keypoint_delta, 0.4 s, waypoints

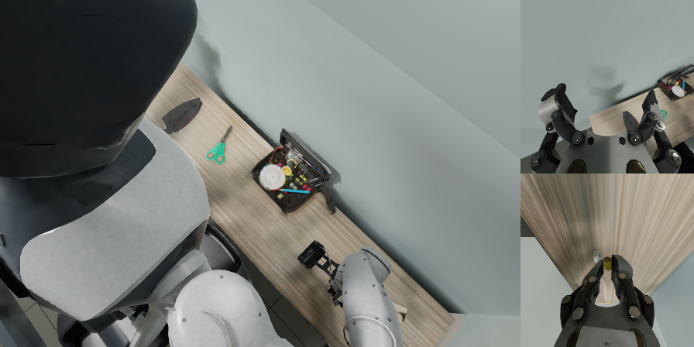R 211 959 43, -1 100 -1, 71 1 71, 13. L -286 638 714, 90 25 35, 36 1 -93, 121. Camera 994, 0 94 35, 100 0 0

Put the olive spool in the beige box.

R513477481508501521499500487
